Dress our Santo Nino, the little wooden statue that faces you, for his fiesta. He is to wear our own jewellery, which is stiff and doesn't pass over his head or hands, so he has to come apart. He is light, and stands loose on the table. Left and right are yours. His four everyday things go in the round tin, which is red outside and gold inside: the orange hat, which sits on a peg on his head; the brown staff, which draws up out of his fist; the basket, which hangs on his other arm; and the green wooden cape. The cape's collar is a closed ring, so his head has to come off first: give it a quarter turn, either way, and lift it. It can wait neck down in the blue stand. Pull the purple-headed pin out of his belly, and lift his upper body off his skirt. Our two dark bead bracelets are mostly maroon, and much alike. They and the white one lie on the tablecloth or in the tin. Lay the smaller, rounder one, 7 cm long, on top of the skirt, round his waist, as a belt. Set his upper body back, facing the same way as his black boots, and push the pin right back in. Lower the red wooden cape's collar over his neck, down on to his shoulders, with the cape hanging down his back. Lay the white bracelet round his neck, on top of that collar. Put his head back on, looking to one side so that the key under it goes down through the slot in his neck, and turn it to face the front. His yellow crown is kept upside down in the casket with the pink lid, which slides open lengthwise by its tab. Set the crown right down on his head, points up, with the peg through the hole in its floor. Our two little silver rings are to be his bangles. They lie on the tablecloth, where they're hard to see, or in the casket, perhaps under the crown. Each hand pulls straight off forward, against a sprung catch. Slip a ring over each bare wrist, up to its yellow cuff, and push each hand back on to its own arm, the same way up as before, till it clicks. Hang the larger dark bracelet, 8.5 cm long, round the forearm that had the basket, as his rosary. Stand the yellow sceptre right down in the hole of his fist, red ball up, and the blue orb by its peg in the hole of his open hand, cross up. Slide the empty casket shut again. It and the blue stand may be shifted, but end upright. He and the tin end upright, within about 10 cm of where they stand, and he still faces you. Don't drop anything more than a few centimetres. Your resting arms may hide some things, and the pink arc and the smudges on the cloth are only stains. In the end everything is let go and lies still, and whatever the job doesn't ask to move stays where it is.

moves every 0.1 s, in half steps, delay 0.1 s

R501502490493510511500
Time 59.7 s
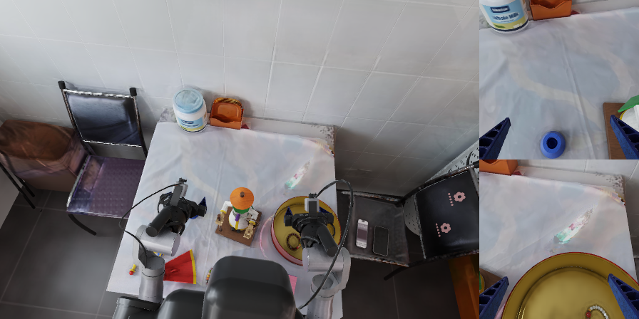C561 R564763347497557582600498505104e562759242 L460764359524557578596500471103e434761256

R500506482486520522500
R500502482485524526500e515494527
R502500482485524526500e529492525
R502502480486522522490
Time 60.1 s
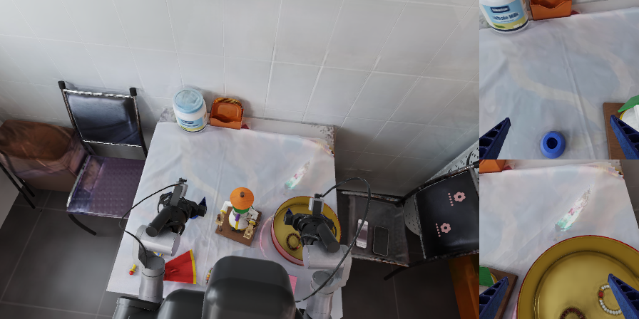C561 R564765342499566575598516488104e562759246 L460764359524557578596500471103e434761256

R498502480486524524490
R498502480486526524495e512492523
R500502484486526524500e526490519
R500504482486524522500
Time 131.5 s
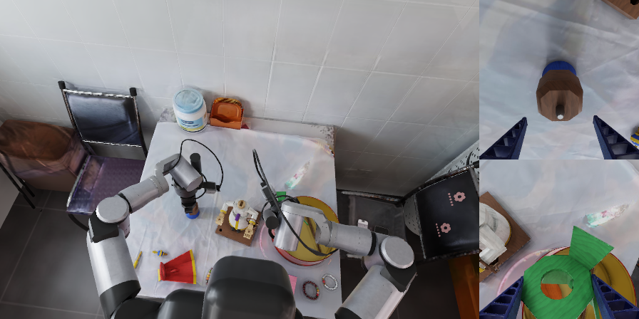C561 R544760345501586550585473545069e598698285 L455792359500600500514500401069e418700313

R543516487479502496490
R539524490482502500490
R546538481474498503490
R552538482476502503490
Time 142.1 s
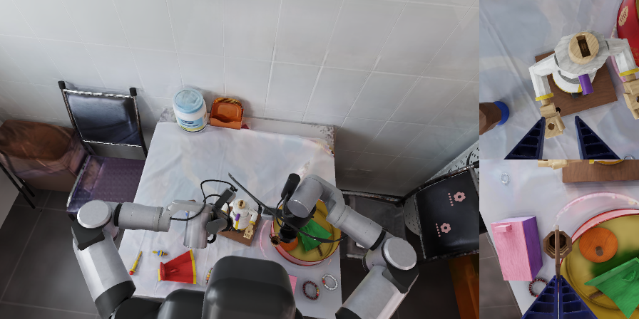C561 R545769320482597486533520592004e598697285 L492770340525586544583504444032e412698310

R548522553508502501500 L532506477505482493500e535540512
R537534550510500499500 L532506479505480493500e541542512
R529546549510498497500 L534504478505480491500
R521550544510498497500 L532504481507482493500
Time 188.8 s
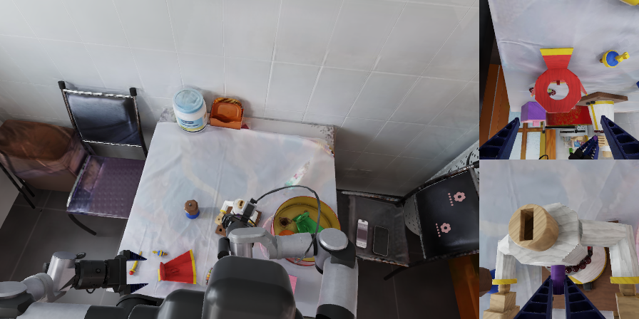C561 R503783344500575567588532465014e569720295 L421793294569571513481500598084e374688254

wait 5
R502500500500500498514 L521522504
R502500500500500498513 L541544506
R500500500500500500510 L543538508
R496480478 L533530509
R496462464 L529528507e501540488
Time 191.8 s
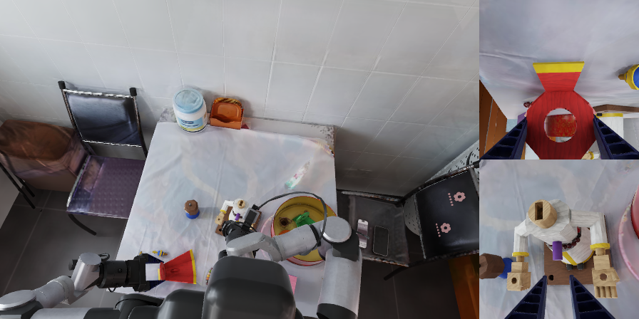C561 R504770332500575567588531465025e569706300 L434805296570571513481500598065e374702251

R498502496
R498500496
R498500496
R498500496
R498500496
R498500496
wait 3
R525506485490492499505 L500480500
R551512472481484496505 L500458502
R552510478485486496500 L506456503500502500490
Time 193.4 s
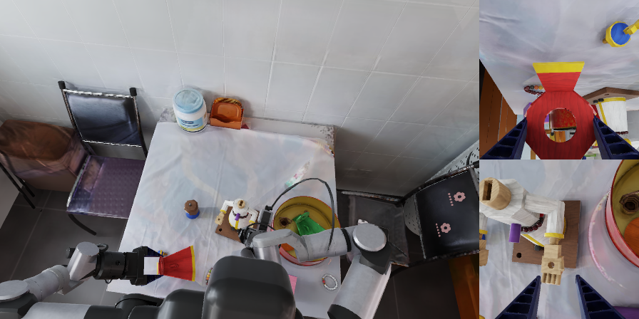C561 R520774324493586551595522477038e589699292 L435792301569572509492495600065e374691257

R555510472485482496500 L524444536510526499490
R555510472485484496500 L522444540512524501490
R555510472486482497506 L522446540510524501490
R561512469486480497506 L524442538510526499490
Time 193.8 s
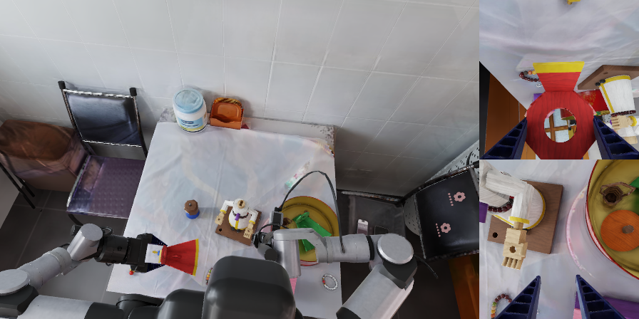C561 R531776318489591539598517489041e601694283 L439781308569572501510489599065e375687262

R561512471487484495500e547486447 L523444542510524499490
R561510469489482495513e541488445 L522448540510522501490
R561508467492480497513 L522446540512524501490
R563510467492482497507 L522444538510524501490
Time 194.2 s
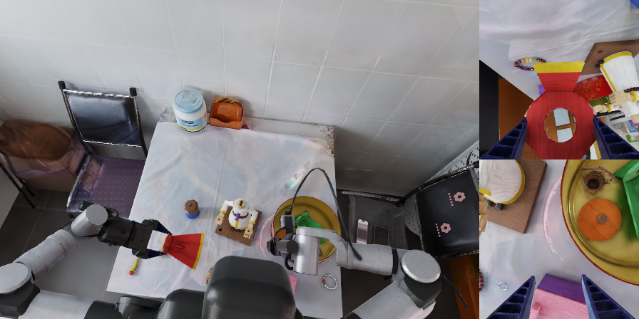C561 R544778311486594530599513503056e610690271 L443771316568573495527482594065e376689267

R563514465492480497500 L525444542510524501490
R563514467493478495500 L526446541512524501490
R563514469495478494500 L526450539512522501490
R561518471498478496506 L530450539512524501490
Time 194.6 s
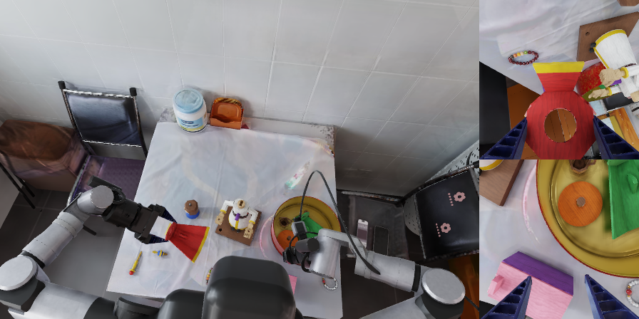C561 R556780304484596523597511520056e616684260 L447760324565575489543475587065e379694275

R563524471497478494506 L532448539512526503490
R555522472497480494500 L530452537510522503490
R556524474498480496500 L534454537512522503490
R562528473498476496500 L538454538515526504490
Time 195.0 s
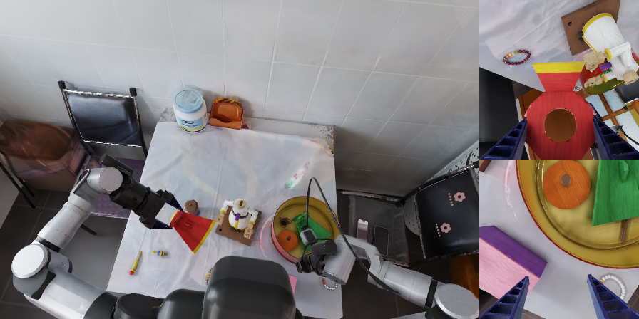C561 R567785299484597519592508537062e618681251 L453752332561578484558470576065e385697285

R556524476497480494500 L534458533512522503490
R552526476499480494506 L536460532512522503490
R556530476499476494506 L540460536515524506490
R554526476499480494500 L540462532513520505490
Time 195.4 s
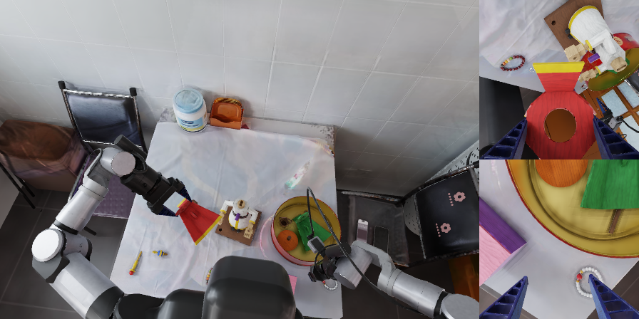C561 R578790294484597516584505554067e619679246 L460744340555582483571465561065e394698296

R552526478500480496500 L541466530513520507490
R558532476499476494500 L546466533515524508490
R554528478499482494500 L543466530515522504490
R550528479499480494500 L541472530515518506490e550462531
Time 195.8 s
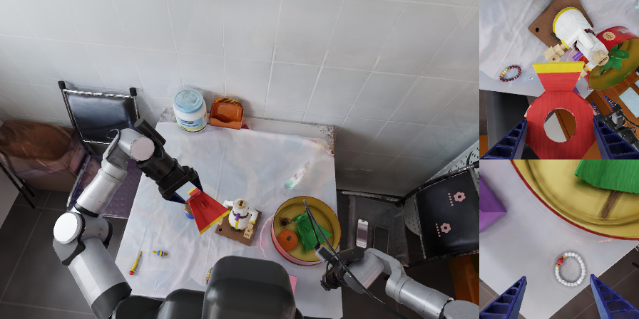C561 R588796290485598513574502567067e619679242 L469737346548586484581463546065e405694306

R556532476499476494500 L550474531517522508490e558456532
R552528478499480494500 L547474527515520506490
R529514489500494496500 L547478527515518508490
R510504497 L552480531519520510490
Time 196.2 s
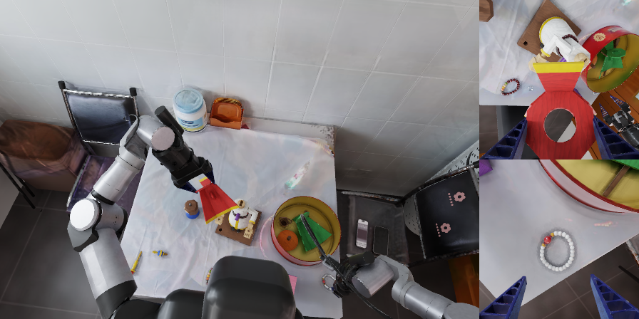C561 R596800286486598512565500576067e620679241 L478733353540591488588465531065e416687312

R504502500 L546480521515518506490
R504502498 L544486521517518508490e543466508
R504500498 L553490529525522511490e549462507
L561494524529524511490
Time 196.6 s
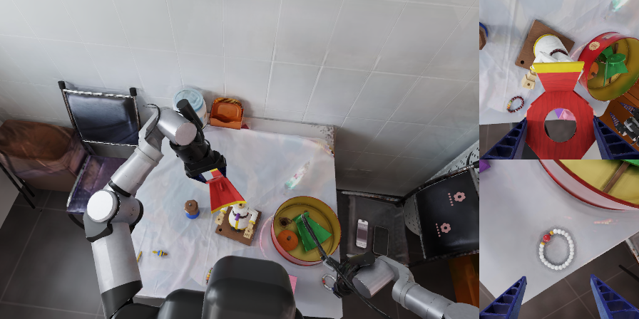C561 R597801286486598512565500576067e620679241 L489730359533594497594468511065e427682315

L555502522531520511490
L548514515531520511490
L547520509531520509490
L541532504533518509490
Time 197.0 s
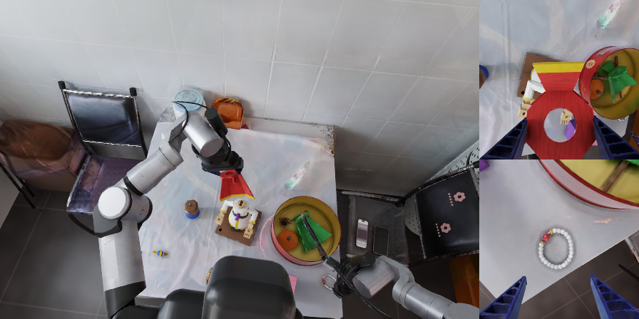C561 R597800286487598512565500576067e620679241 L499732364526595516596475492065e432681316

L538540496535516506490
L527550489535514506490
L525556485535514506490
L520562480535514504490
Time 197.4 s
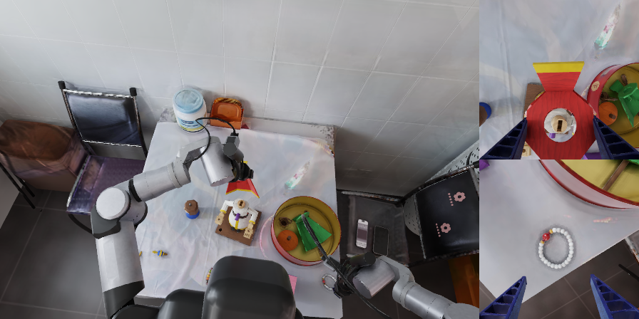C561 R597800286487598512565500576067e620679241 L505741365525588540596484477065e429684315

L518566476535512504490
L515570472533510505490
L519572470533512505490
L512546477517508504490
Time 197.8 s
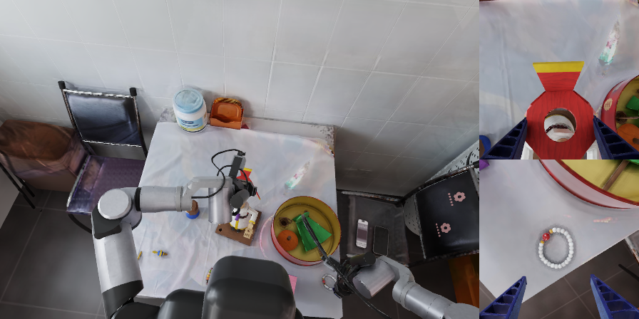C561 R597800286487598512565500576067e620679241 L509753363526574562595493468065e427690315

L505540473512506503490
L502536482520504502490
L503550468515508504490
L502534480510504503490e504538498
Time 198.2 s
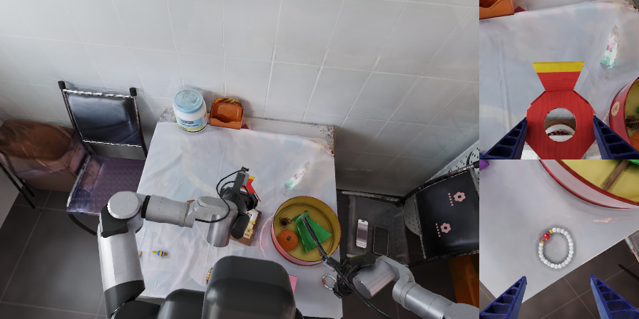C561 R597800286487598512565500576067e620679241 L510761359528566569593499464065e428697316

L496522480e498530496
L495516476
L496508480
L496508482
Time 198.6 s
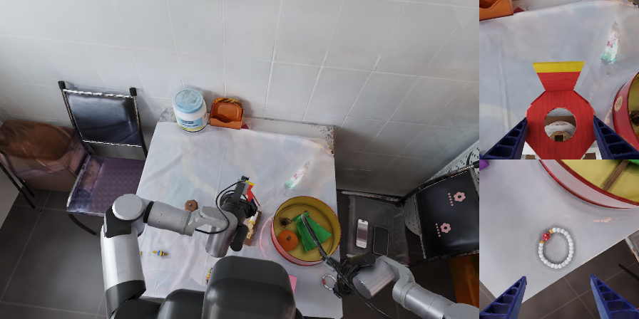C561 R597800286487598512565500576067e620679241 L509763356527565571593500464065e428702315

L494510485
L495510486
L495508486
L495508486500502500490
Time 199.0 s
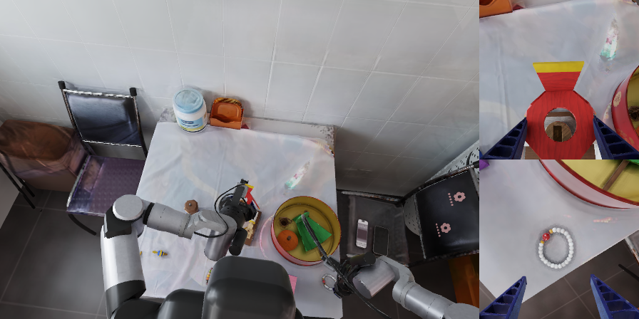C561 R597800286487598512565500576067e620679241 L509765354527565571593500464065e427702315

L495506488
L495506492
L498502496
L498502498
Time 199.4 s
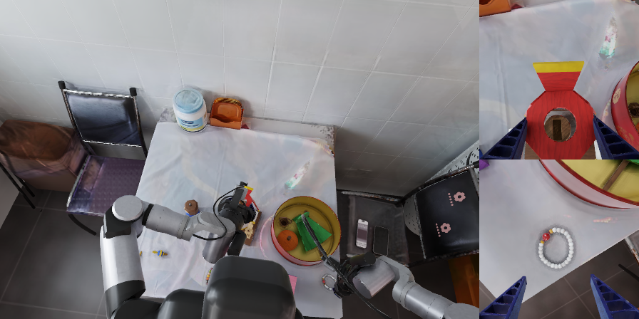C561 R597800286487598512565500576067e620679241 L508765353528565571593500463065e426703315

L498502498
L498502496
L498502496
L498502498
L498502498
L498502496
L498502496
L498502498
L498502498
L498502496
L495506494
L491510493
L491516495
L496518496
L498518496496500498490
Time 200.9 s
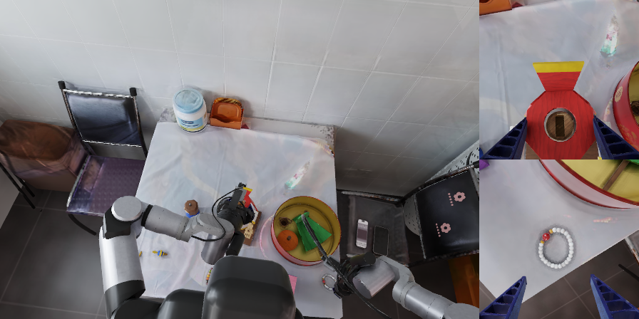C561 R597800286487598512565500576067e620679241 L507767353528565571593501463065e426704314

L500518496
L498514498
L498512498494500503490
L500514496492500503490
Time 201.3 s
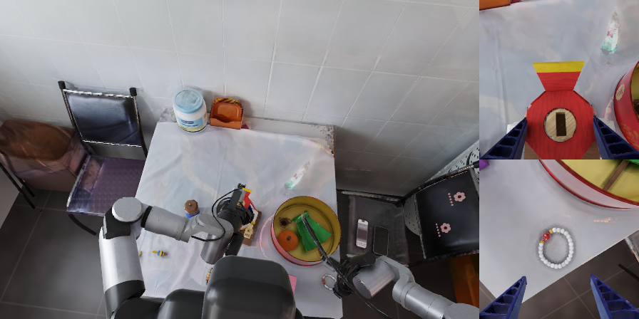C561 R597800286487598512565500576067e620679241 L507770353528567569593500463065e426705314

L500512498494500503490
L500514496492500503490
L500512496494500503490
L500504498
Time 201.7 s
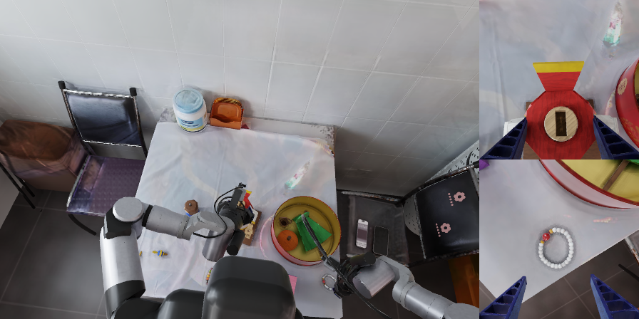C561 R597800286487598512565500576067e620679241 L507773353527569567593499463065e426705314

L500502496
L500502496
L500502496
L500502496
L500502496
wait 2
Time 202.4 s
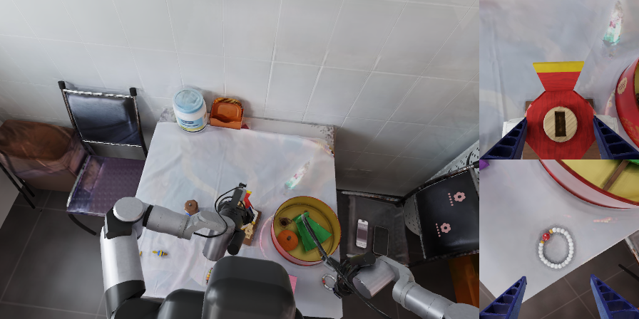C561 R597800286487598512565500576067e620680242 L507773352527570567593500463065e426705314

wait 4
R494530503500506500500 L500502500498500500514
R490558505500512500500 L500502500498500500512
R488548501498510502500 L500500500500500500510
R494536501498506500500 L495484488
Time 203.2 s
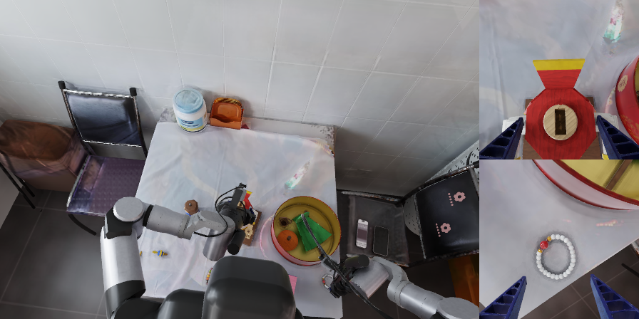C561 R596808287487598512569500572067e620684245 L507773352527571566593500463076e426704314

R496536504500506500500 L492472479
R492534503 L492470481
R498518500 L495482490
R498510500 L495484492
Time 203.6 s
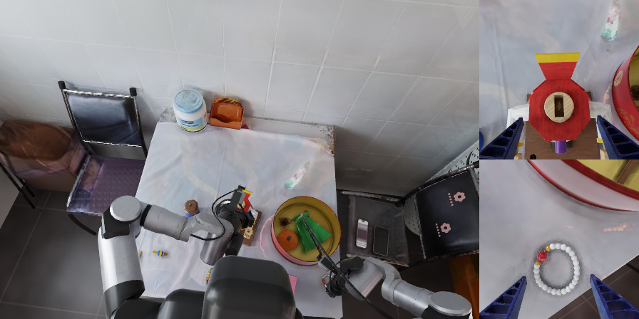C561 R595814287487598513571500571067e620689248 L506769348527571566593500462076e425703314

R498510500 L495484490
R496510500 L497484490
R498508500 L495486494
R498508502 L496486496
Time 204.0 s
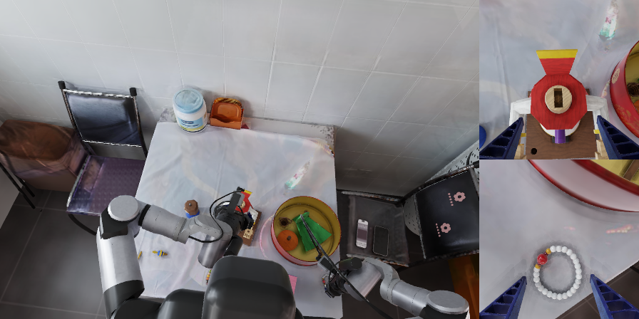C561 R595815287488598513571500571067e620690248 L505767345527571565593500462076e425702314

R498508502 L496488496
R496506500 L497490494
R498506500 L497488494
R498506500 L498490498
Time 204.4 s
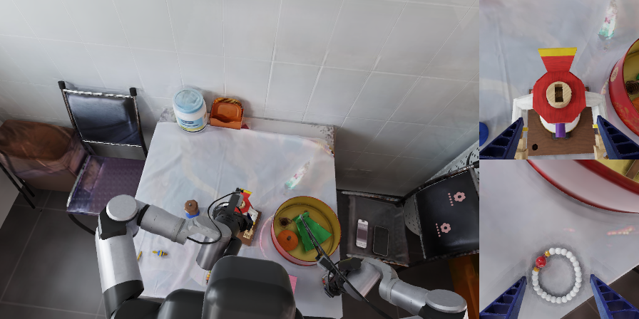C561 R595816288488598513571500570067e620691249 L504765344527571565593500462076e424701314

R498504500500502500494 L498494502
R498502500500502500494 L498498504
R496500500500500500488 L498498504
R496500500500500500488 L498498504
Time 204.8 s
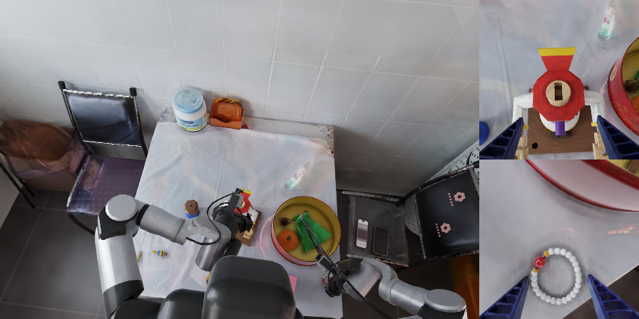C561 R595817287488598513572499570058e620691249 L504764343527571566593500462076e424700314

R496500500498500500488 L500498504
R496500500498498500488 L500498504
R496500502500500502488
R498500502500500502494
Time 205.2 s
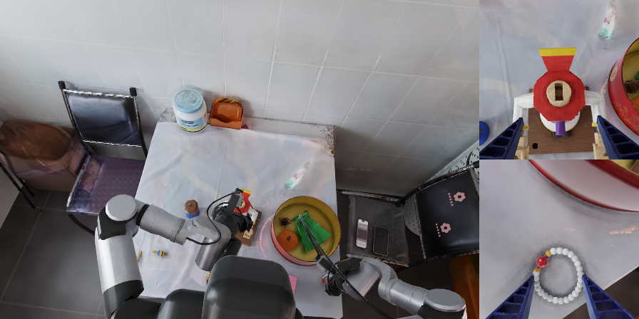C561 R594817287488598512571500570050e619691249 L504764344527571566593500462076e424700314

R498500502500500500494
R500500500500502500494
R500500500500500500504
hold
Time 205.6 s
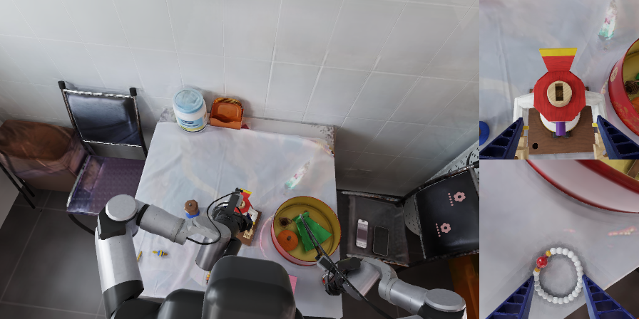C561 R595817288488598513571500570050e620690249 L504764344527571566593500463076e422699314

hold
R498474502 L479502506495512509500
R496446502 L457504513488524515500
R491432513500504502500 L452504517486524518500
R484432520500508504500 L458504517488524515500
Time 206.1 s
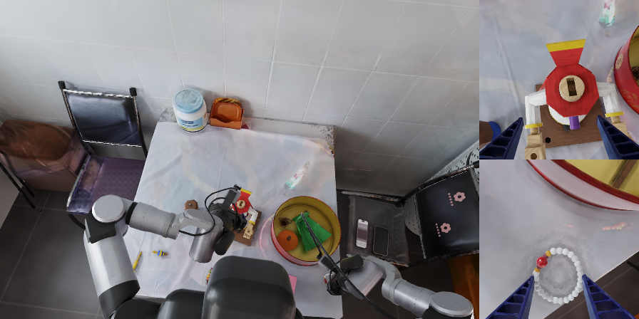C561 R594808287487599511572501569050e620686247 L497765346528577557586505450076e416695312

R486446522500506504500 L469502511491518511500
R484446522500506504500 L469504511493514511500
R484436524498508504500 L469508507489518511500
R483430526501508506500 L463508512489518513500
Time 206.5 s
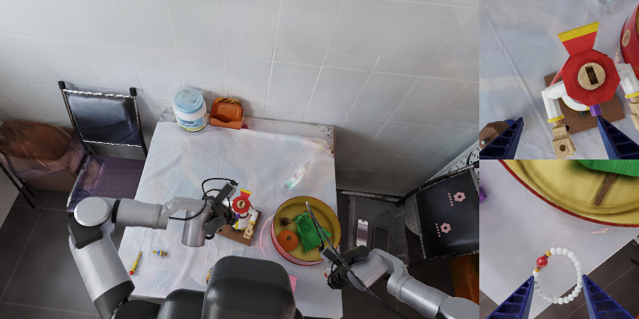C561 R591796291485598511576504564050e619680244 L491766348529584547577508437076e410689309

R490458519 L477502508495510507500
R484462520500504502500 L479504506495510507500e489500493
R474448523498508502500 L470508505489518513500e489500495
R471436533500508504500 L465508512489516513500
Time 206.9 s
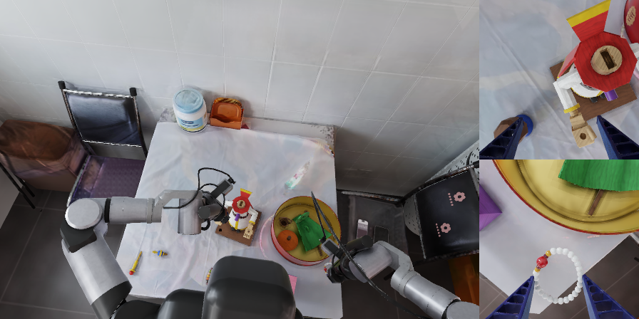C561 R588786295484598512579506560050e619676243 L485767349527588539569511428076e407687307

R466444536500506504500 L465508514489516511500
R458452541500506502500 L465510512489518511500
R450456539500506502500 L463512512491518513500
R446462540502504500500 L465516510489518513500
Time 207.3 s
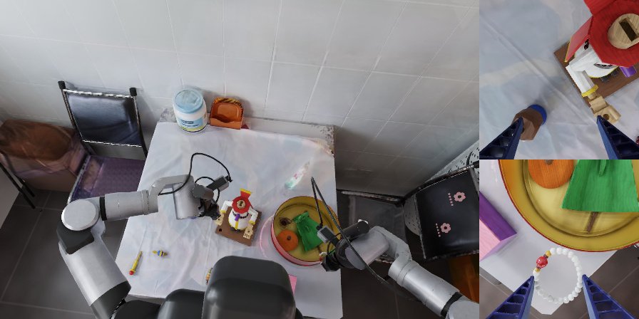C561 R581776302483598512583508555050e618676247 L478769352524593529557511418076e406686307

R442468542502504500500 L463520510489518513500
R442470542 L465522512489518513500
R467480528 L478514504493510509500
R465484526500502500500e493522533 L478518504493510509500
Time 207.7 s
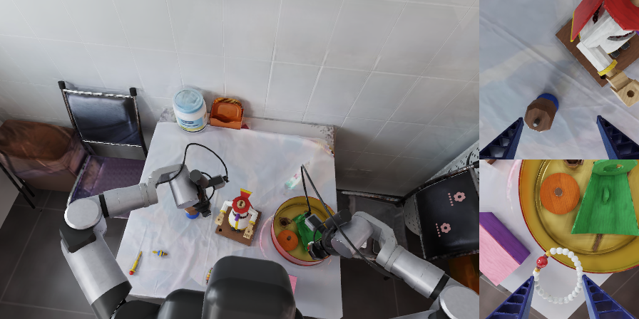C561 R570770309483598513584507554050e616678256 L471772354519596521546510412076e408687308

R451484533500506498500e487528550 L470526505489516511500
R438482543 L465530508489518513500
R465488526 L478520502493510509500
R463490528502502500500 L478522500491510507500
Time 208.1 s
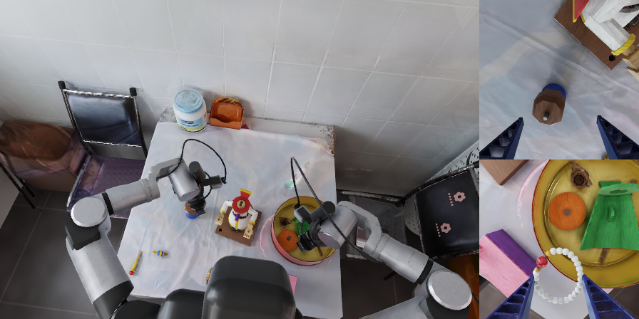C561 R561768315484598513585507552050e613682265 L466776356513598514536509407076e410689309

R451490535 L470530503489516511500
R438486543502500498500 L462536506489516513500
R465490528 L480522502493510507500
R463492526 L478524502493510509500
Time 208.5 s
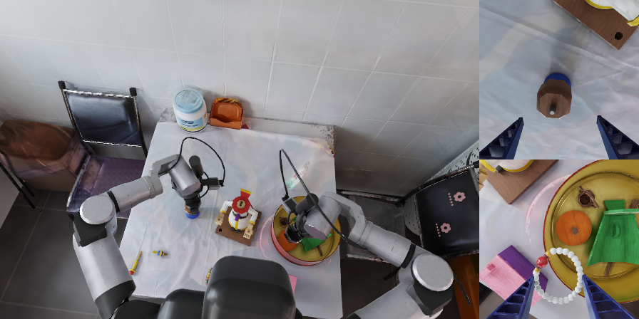C561 R552766321485598514586506551051e607684275 L460781358507599507525505403076e414692311

R451492535500504498500 L470532503489518511500
R438490541 L464540504487518513500
R465494526502500498500 L476524503493508509500
R465494526502502498500e469516531 L494510497
